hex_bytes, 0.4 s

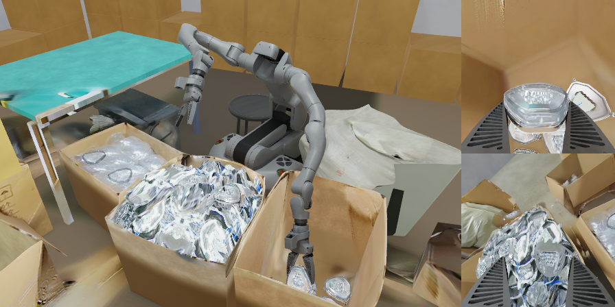R -222 805 1428, -26 67 -69, -55 49 68, 119. L 309 1328 961, 0 83 -55, -70 40 60, 114. Camera 1552, 0 56 83, 100 0 0

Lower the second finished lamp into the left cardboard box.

80080080080080080000A7D581D8568107EA7F55B5
